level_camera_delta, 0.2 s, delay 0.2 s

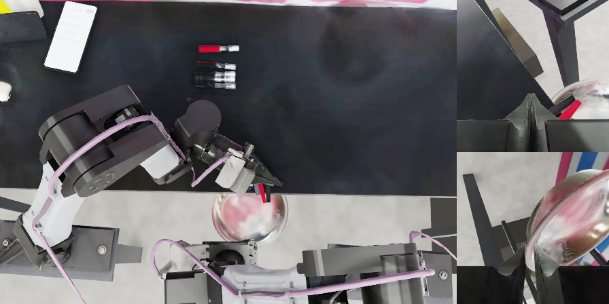R 38 909 29, 1 91 42, 1 -42 91, 8. L 92 838 143, 87 10 -48, -48 31 -82, 0. Camera 855, 0 97 23, 100 0 0

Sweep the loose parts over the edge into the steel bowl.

R500500500500500500492 L489505459496496505500
